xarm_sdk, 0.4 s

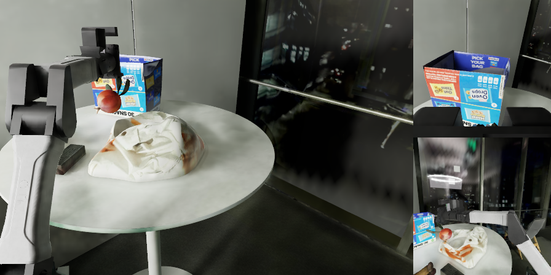R 609 286 224, 92 39 -10, 39 -92 5, 12. Camera -141 -349 442, 84 34 -43, 39 -92 5
arm.set_servo_cartesian([609.1, 286.3, 224.0, 153.4, -83.8, 49.6])
arm.set_gripper_position(134)

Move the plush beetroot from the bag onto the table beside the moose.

arm.set_servo_cartesian([603.0, 348.3, 181.1, 158.9, -80.7, 45.0])
arm.set_gripper_position(0)
